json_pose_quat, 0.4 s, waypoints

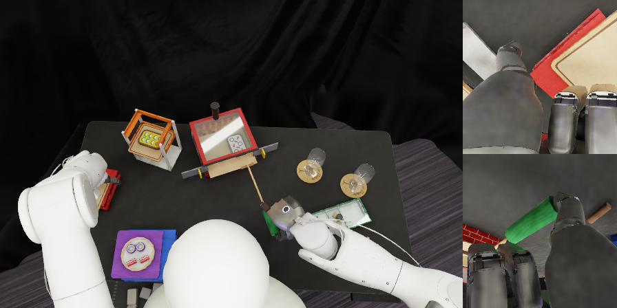R 368 -130 131, 14 3 -99, -92 -37 -14, 80, tips -59 -53 202, -59 -148 199, -28 -76 99, -8 -78 93, 10 -84 81. L 489 434 96, -8 -27 -96, 27 92 -28, 92, tips -58 48 200, -60 159 199, -19 77 101, 2 79 94, 20 86 84. Camera 63 -15 1165, 46 2 -89, 4 -100 -1
{"right": {"position": [0.368, -0.130, 0.131], "rotation": [0.049, -0.825, 0.561, -0.049], "gripper": 0.080, "thumb": [-0.059, -0.053, 0.202], "index": [-0.059, -0.148, 0.199], "middle": [-0.028, -0.076, 0.099], "ring": [-0.008, -0.078, 0.093], "little": [0.010, -0.084, 0.081]}, "left": {"position": [0.489, 0.434, 0.096], "rotation": [0.023, -0.139, -0.980, 0.139], "gripper": 0.092, "thumb": [-0.058, 0.048, 0.200], "index": [-0.060, 0.159, 0.199], "middle": [-0.019, 0.077, 0.101], "ring": [0.002, 0.079, 0.094], "little": [0.020, 0.086, 0.084]}}

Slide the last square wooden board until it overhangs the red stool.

{"right": {"gripper": 0.036, "thumb": [-0.060, -0.052, 0.202], "ring": [-0.008, -0.078, 0.092]}, "left": {"position": [0.494, 0.434, 0.118], "rotation": [0.024, -0.140, -0.980, 0.138], "gripper": 0.095, "index": [-0.059, 0.158, 0.199]}}
